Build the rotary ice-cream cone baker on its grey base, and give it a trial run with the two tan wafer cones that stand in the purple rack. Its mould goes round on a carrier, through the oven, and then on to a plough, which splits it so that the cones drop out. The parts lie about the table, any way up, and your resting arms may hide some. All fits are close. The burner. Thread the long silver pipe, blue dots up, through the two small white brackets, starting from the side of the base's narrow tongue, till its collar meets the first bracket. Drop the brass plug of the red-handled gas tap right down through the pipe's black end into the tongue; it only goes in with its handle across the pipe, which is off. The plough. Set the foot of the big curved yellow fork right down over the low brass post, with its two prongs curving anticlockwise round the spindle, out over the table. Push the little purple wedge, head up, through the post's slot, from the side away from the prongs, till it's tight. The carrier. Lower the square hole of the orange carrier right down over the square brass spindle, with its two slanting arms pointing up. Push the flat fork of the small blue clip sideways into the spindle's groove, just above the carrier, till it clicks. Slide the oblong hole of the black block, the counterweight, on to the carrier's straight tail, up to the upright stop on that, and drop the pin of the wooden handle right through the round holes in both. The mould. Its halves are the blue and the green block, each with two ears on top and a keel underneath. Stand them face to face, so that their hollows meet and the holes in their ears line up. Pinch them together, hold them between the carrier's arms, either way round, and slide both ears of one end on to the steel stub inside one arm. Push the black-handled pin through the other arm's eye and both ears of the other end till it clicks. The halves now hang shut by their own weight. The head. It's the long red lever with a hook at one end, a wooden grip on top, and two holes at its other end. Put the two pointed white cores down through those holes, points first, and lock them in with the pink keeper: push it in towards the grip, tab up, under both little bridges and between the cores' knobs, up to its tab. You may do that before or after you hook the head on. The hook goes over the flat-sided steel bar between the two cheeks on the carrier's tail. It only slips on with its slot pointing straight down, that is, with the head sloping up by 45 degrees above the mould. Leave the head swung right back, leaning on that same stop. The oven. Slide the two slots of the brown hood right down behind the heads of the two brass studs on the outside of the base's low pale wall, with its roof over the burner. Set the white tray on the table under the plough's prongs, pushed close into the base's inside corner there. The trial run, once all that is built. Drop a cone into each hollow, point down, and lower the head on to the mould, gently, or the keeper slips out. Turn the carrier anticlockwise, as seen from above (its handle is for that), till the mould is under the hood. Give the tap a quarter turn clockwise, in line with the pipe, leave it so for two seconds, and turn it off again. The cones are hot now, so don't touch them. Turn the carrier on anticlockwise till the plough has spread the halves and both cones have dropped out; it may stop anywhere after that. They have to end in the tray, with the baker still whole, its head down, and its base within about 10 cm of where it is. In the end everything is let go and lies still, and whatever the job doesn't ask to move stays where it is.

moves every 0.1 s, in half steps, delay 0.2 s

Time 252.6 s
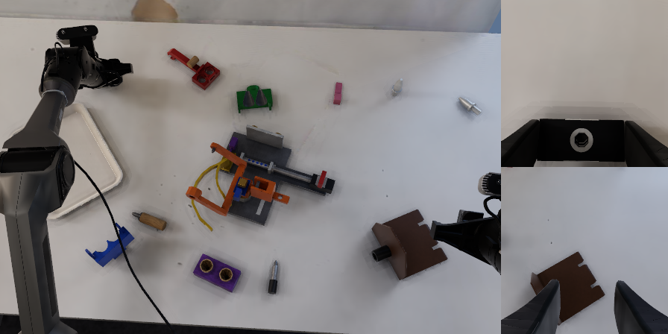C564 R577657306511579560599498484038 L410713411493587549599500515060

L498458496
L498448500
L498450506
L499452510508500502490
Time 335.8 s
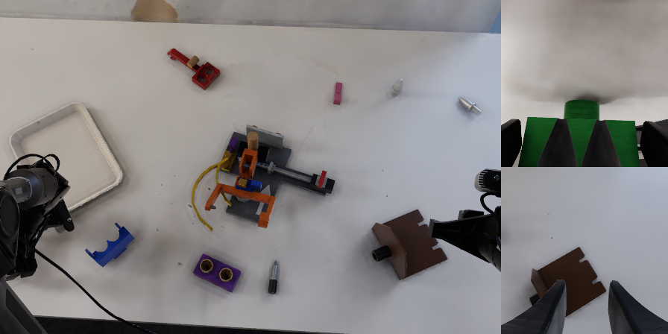C564 R577658306511581557599498484030 L377711305438571467548502413087

R504490498506502500500 L516486507
R504490498506502500500 L531470514
R504490498506502500500 L553458523500508494500
R502490498506500500500 L568450532501518488500
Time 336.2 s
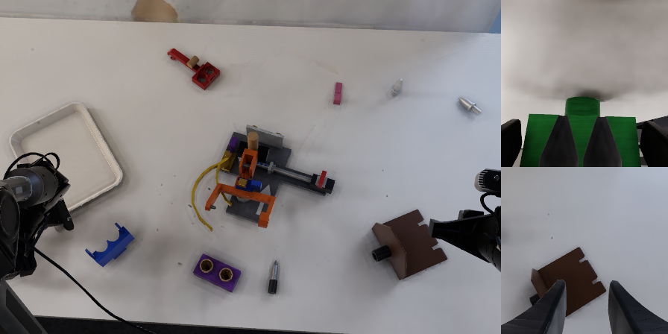C564 R577658306511581557599498484030 L378709306438570466549501413087

R502492498506500500500 L574456532503528482500
R502492498506500500500 L572464530503534478500
R504490498506502500500 L571472524503538476509
R504490498506502500500 L569474520503542478509
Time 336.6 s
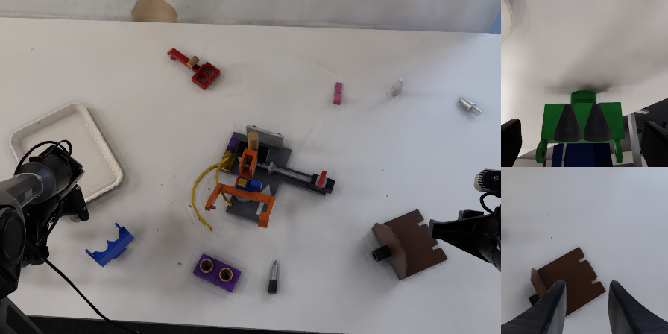C564 R577658306511581557599498485030 L389702311440576474537498407087

R504490498506502500500 L571478518505542478500
R502492498506502500500 L571482514505544478500
R502490498506502500500 L571484510505544476500
R502490498506502500500 L571484508505544478500
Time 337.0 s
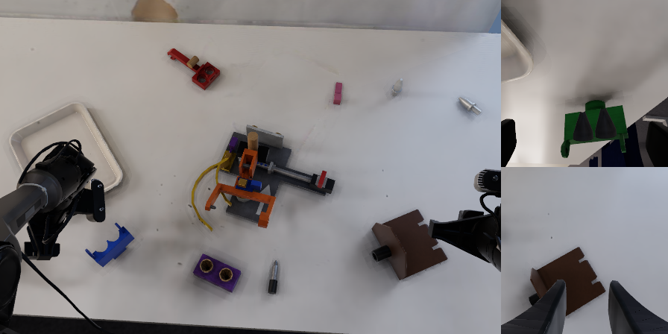C564 R577658306511581557599498485030 L399697315445583489514497401095

R504490498506502500500 L570482506505544478500
R504492498506502500500 L570482504505546480500
R504492498506502500500 L570482502505546480500
R502490498506502500500 L570482500505546480500
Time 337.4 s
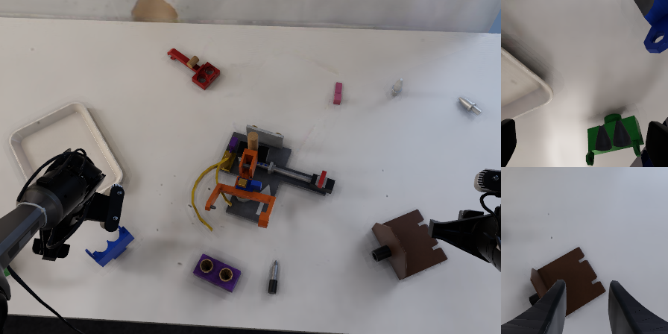C564 R577658306511581557599498485030 L410693316453588503490498401095

R502490498506502500500 L570482498505546482500
R502490498506502500500 L570480496507546482500
R504490498506502500500 L568484490505546482500
R504490498506502500500 L565486485505546482500
